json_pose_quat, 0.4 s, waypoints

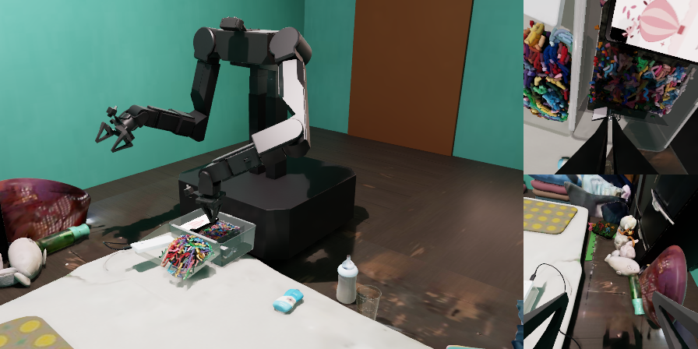R 605 -277 367, 84 -10 -54, -1 -99 16, 99. L 482 143 146, -2 -1 -100, -97 -25 2, 5. Base. Camera 1583 1298 892, -72 -60 -34, -64 77 0
{"right": {"position": [0.605, -0.277, 0.367], "rotation": [0.075, 0.876, 0.033, 0.475], "gripper": 0.099}, "left": {"position": [0.482, 0.143, 0.146], "rotation": [0.007, 0.792, -0.611, -0.004], "gripper": 0.005}, "base": [0.000, 0.000, 0.000]}

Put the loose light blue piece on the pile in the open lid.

{"right": {"rotation": [0.074, 0.876, 0.030, 0.475]}, "left": {"position": [0.466, 0.136, 0.146], "rotation": [-0.004, 0.833, -0.553, 0.001], "gripper": 0.025}, "base": [0.000, 0.000, 0.001]}
